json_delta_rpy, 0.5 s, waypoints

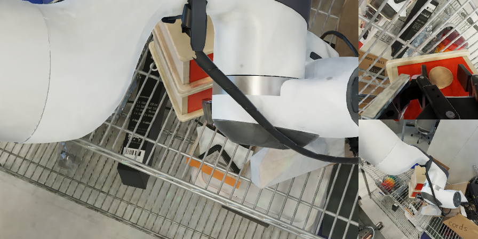R 672 -150 53, 15 46 -87, -73 64 21, 47. Camera 328 -244 888, 32 16 -93, 46 -89 0

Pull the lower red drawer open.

{"arm": {"position": {"x": -7.8, "y": -11.3, "z": -2.1}, "rotation": {"roll": -0.6, "pitch": 0.3, "yaw": -0.7}, "grip": 0.00}}
